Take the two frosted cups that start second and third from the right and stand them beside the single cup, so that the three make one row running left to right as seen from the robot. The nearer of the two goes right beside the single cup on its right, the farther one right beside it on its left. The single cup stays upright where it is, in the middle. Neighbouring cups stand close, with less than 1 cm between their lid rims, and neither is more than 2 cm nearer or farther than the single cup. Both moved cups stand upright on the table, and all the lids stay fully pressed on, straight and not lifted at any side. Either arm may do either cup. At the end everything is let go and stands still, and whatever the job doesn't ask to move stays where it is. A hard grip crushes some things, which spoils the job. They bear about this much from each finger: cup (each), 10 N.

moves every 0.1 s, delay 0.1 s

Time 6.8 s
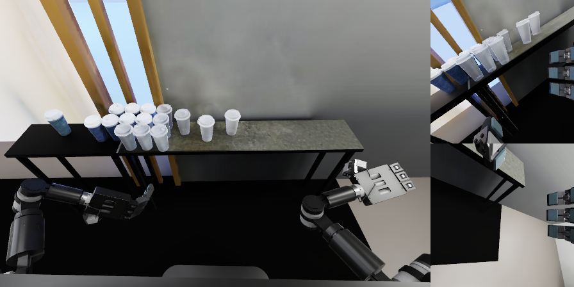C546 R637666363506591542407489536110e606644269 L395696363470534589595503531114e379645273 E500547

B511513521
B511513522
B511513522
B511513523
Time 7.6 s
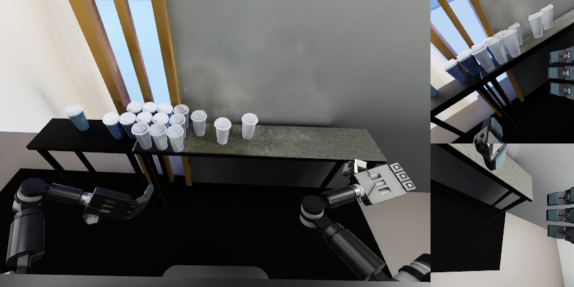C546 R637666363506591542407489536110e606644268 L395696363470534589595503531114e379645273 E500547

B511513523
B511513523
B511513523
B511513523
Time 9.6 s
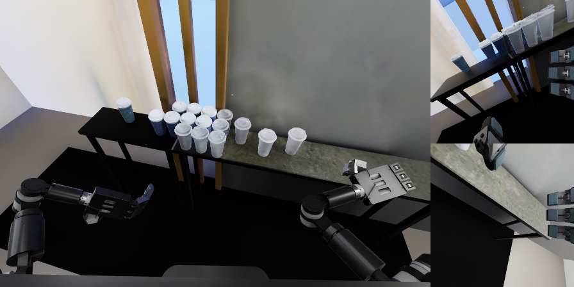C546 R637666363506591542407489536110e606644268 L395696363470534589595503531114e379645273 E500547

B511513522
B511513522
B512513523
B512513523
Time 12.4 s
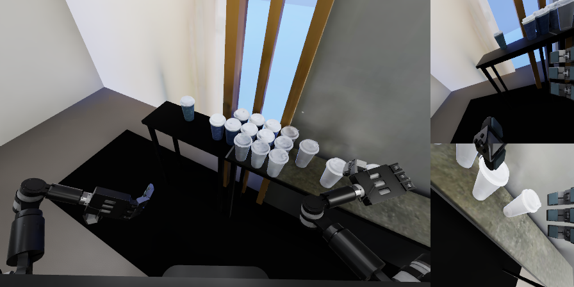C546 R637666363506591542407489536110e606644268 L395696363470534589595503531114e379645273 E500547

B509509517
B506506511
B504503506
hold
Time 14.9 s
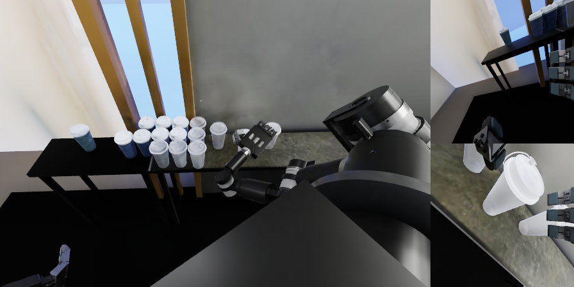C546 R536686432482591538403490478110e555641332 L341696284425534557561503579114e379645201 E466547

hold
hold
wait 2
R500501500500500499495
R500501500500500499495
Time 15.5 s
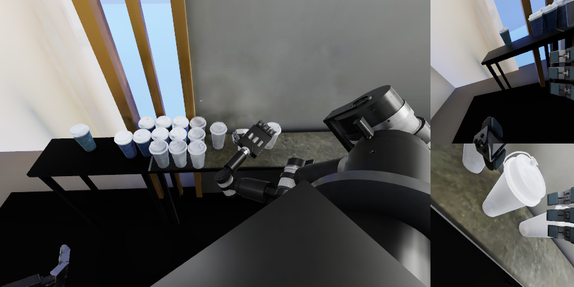C546 R535686433482591538403490477107e553641333 L341696284425534557561503579114e379645201 E466547

R500500500500500500495
R500500500500500500495
R500501500500500500495
R500501500500500500495
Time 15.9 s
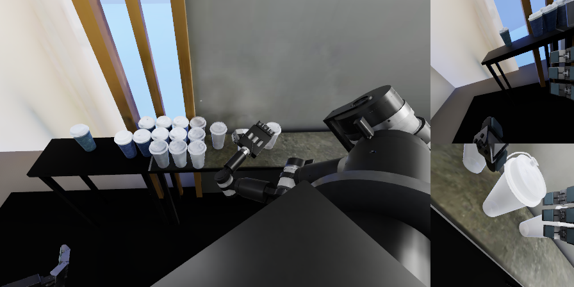C546 R535686433482591538403490477095e553641333 L341696284425534557561503579114e379645201 E466547

R500500500500500500495
R500500500500500500495
R500501500500500500495
R500501500500500500495
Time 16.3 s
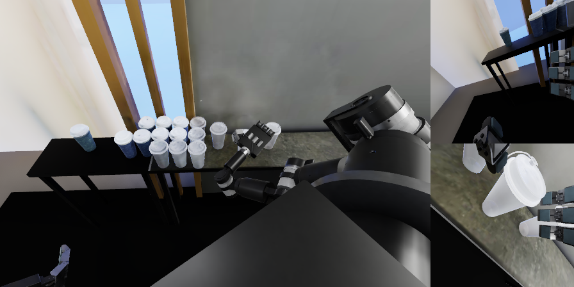C546 R535686433482591538403490477084e553641333 L341696284425534557561503579114e379645201 E466547

hold
R500500500500500500496
R500500500500500500495
hold
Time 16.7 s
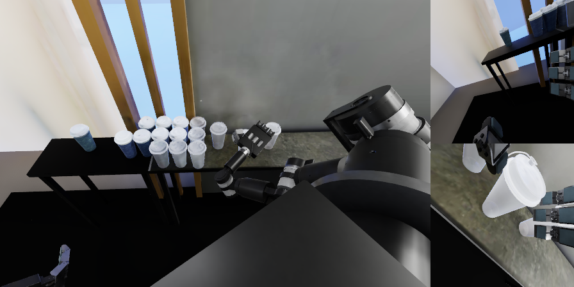C546 R535686433482591538403490478079e553641333 L341696284425534557561503579114e379645201 E466547

hold
hold
R500495500
R500489500
R500480500
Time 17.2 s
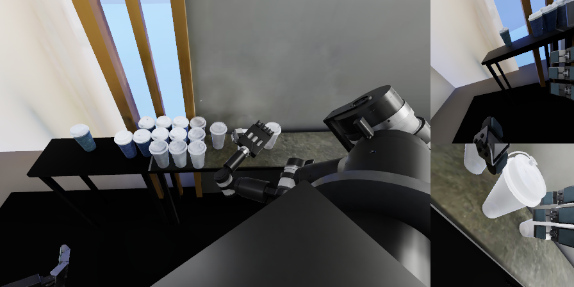C546 R534685432481591537403489477078e554641332 L341696284425534557561503579114e379645201 E466547

R501474500
R501479500
R500485500
R500493500
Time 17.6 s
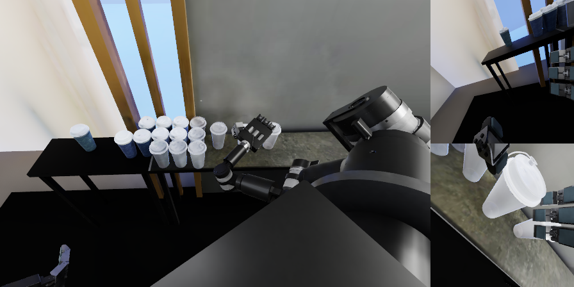C546 R534676432481591537403489477078e558642332 L341696284425534557561503579114e379645201 E466547

hold
hold
hold
R507500497
R513500494500498500500
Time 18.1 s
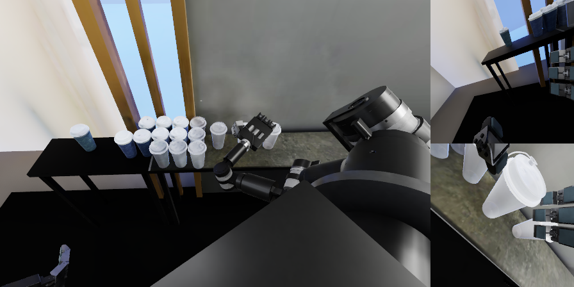C546 R534674432481591537403489477078e560642332 L341696284425534557561503579114e379645201 E466547

R525501488500495500500
R535502484500494501500
R543502481499493500500
R546502480499492500500
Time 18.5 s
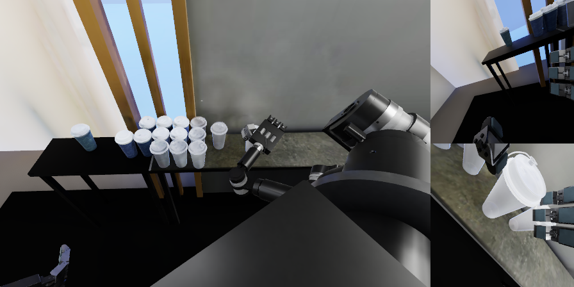C546 R546674426478590536405488470078e577643327 L341695284425534557561503579114e379645201 E466547

R548502484500492500500
R548502487500492500500
R549501492499492499500
R549501496499491499500
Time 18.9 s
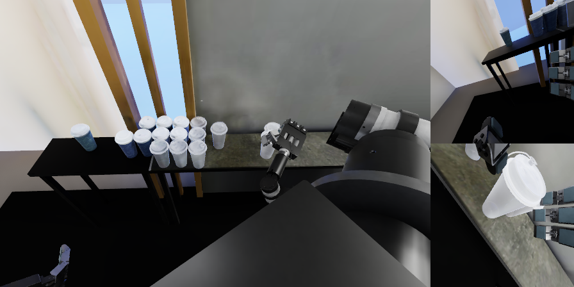C546 R566674420472590533410487459078e606637322 L341695284425534557561503579114e379645201 E466547

R547501504500491499500
R547501511500492499500
R543500520500492499500
R540501526499492498500
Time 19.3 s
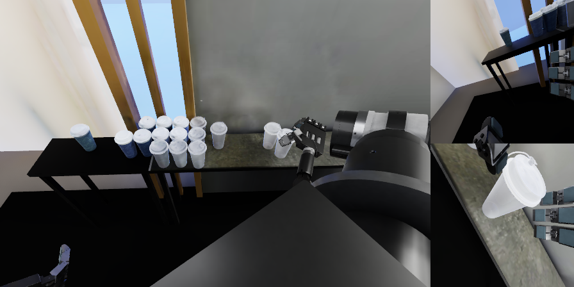C546 R586674423468590529416487448078e627623324 L341695284425534557561503579114e379645201 E466547

R530500533499492499500
R522500538500492499500
R513500540500492499500
R506500541500493499500
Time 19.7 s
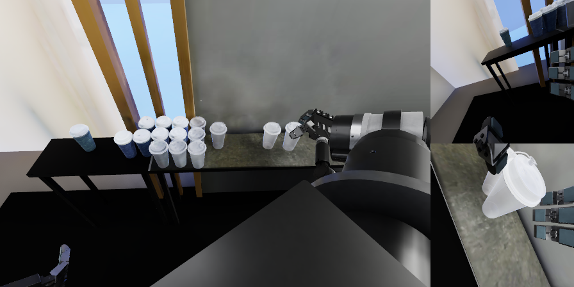C546 R599675437465590525422487438078e636612333 L341695284425534557561503579114e379645201 E466547

R503500531500495499500
R501500520500497499500
R501499510
R500500502
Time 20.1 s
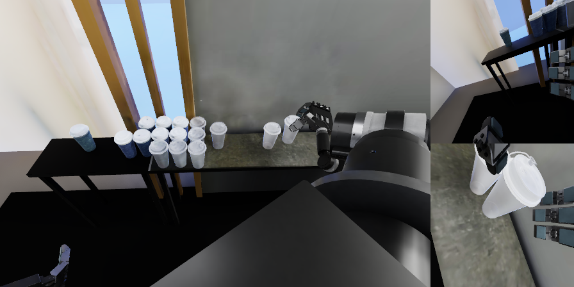C546 R600675448465591522427488433078e635610340 L341695284425534557561503579114e379645201 E466547

hold
hold
R499507501
R497513501
R495519501
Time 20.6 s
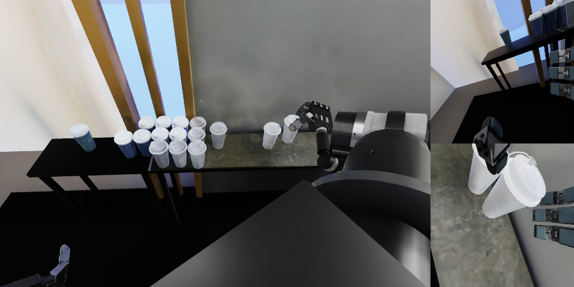C546 R600676449465591523427488433078e634611340 L341695284425534557561503579114e379645201 E466547

R494523501
R496519500
R498513500
R499509500
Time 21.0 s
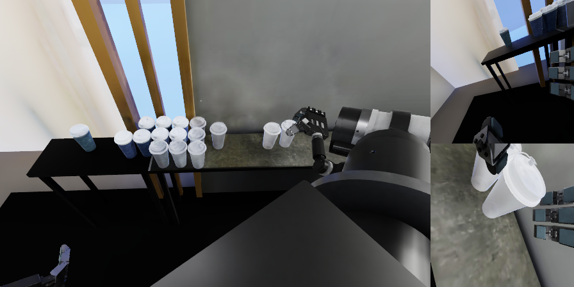C546 R599684449465591522427488433078e629618339 L341695284425534557561503579114e379645201 E466547

R500506500
R500503500
hold
hold
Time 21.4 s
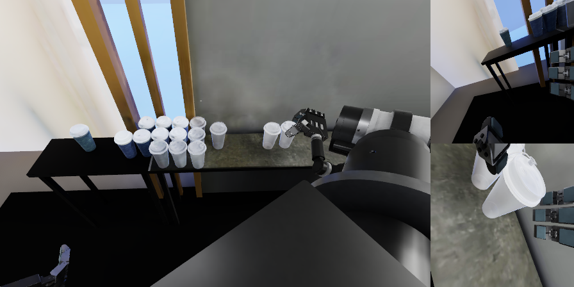C546 R599686449465591523427488433078e627619339 L341695284425534557561503579114e379645201 E466547

hold
R500500500500499500524
R500500500500500500524
R500501500500500500506
hold
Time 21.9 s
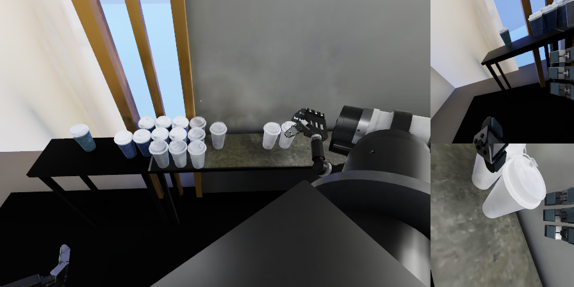C546 R598686449465591522427488433102e627619339 L341695284425534557561503579114e379645201 E466547

hold
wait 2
R501498496
R501496492
R503486492
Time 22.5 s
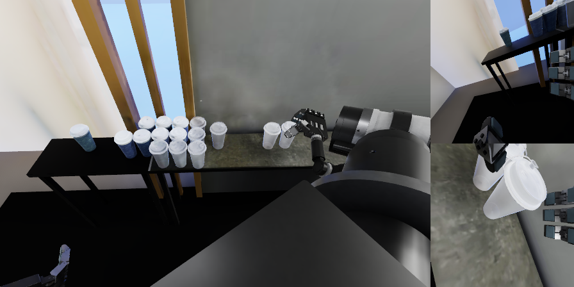C546 R598685448464591522427488432101e629618338 L341695284425534557561503579114e379645201 E466547

R506476493
R499469493
R489465493
R469476496
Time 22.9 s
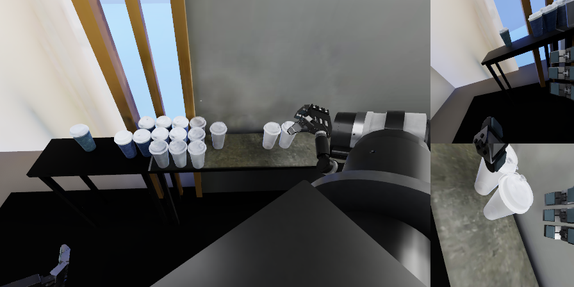C546 R598675445465591522427488433101e634612338 L341695284425534557561503579114e379645201 E466547

R452488498
R444494497500498502500
R443497497501497501500
R443499496501498501505
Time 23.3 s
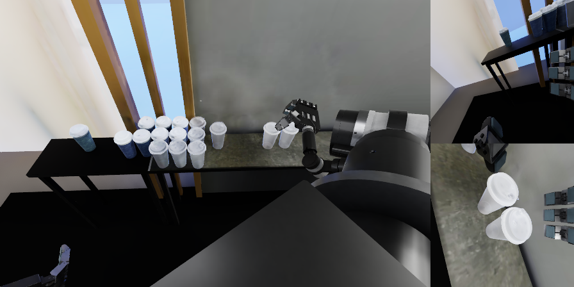C546 R579669444465591522428489432101e630616339 L341695284425534557561503579114e379645201 E466547

R442499496500498501505
R442499497500498501500
R442499497501498501500
R442498496501497501500
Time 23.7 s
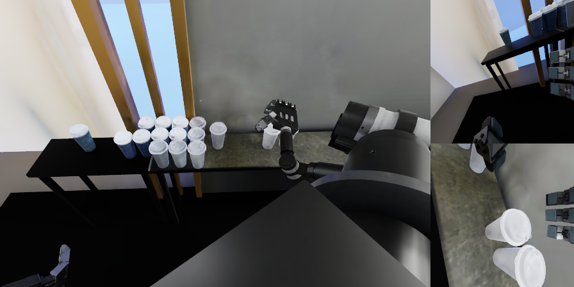C546 R554669443465591521430489429106e616628338 L341696284425534557561503579114e379645201 E466547

R442498496
R443499496500498501500
R442499496500497501500
R448499497
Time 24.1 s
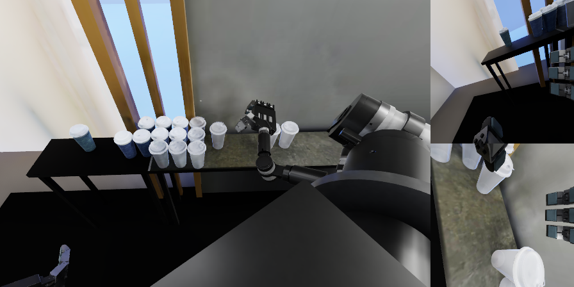C546 R530669441464591520433489427106e598637338 L341696284425534557561503579114e379645201 E466547

R454499497501498500500
R467499497
R479499498
R490500499
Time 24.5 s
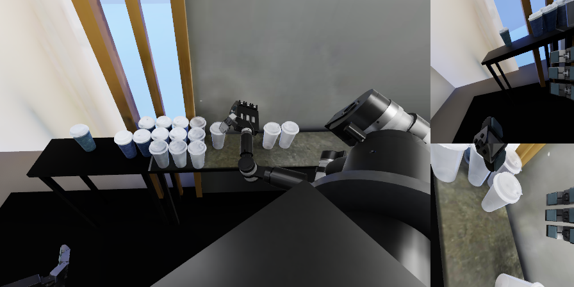C546 R513669440463591520435490425106e585641339 L341696284425534557561503579114e379645201 E466547

R497500500
hold
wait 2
R499506502
R497512503
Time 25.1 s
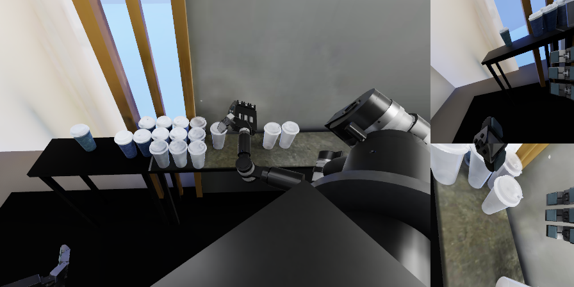C546 R511669441463591520434490425106e582641339 L341696284425534557561503579114e379645201 E466547

R494522506
R492530509
R491528508
R492524507
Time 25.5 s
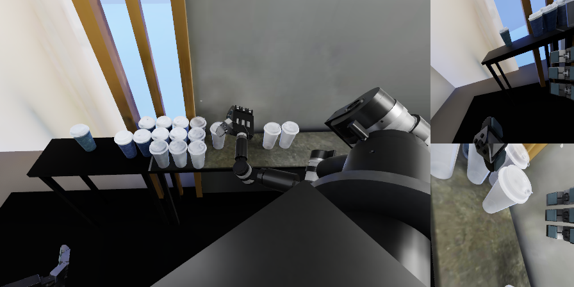C546 R509679443463591520434490425106e577641340 L341696284425534557561503579114e379645201 E466547

R493516506
R493510506
R493507506
R493505505
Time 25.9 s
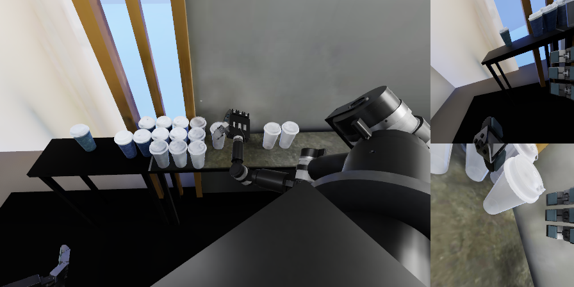C546 R506685446463591520434490425106e570641342 L341696284425534557561503579114e379645201 E466547

R496503503
R499501501
hold
hold
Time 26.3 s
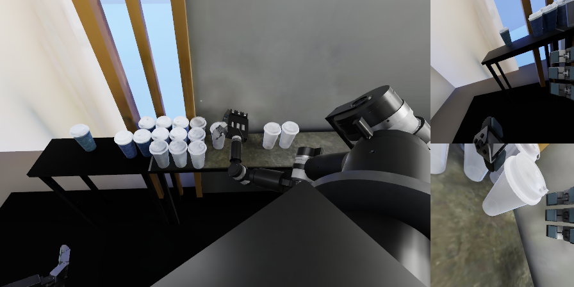C546 R505686447463591520434490425106e567641342 L341696284425534557561503579114e379645201 E466547

R498500499
R497500499
R498500499500500500495
R500500500500500500495
R500500500500500500495
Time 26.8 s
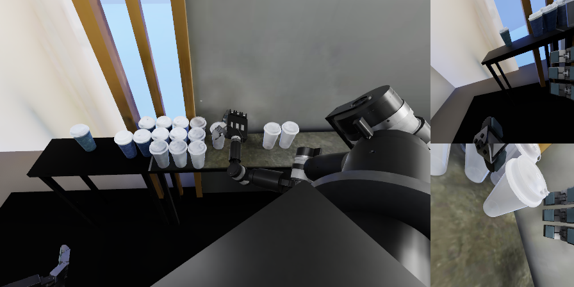C546 R504686447463591520434490425100e567641342 L341696284425534557561503579114e379645201 E466547

R500501500500500500495
R500501500500500500495
R500500500500500500495
R500500500500500500495
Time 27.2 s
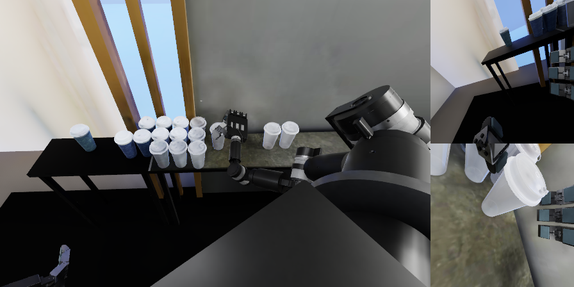C546 R504686447463591520434490425089e567641342 L341696284425534557561503579114e379645201 E466547

R500501500500500500495
R500501500500500500496
R500500500500500500495
hold
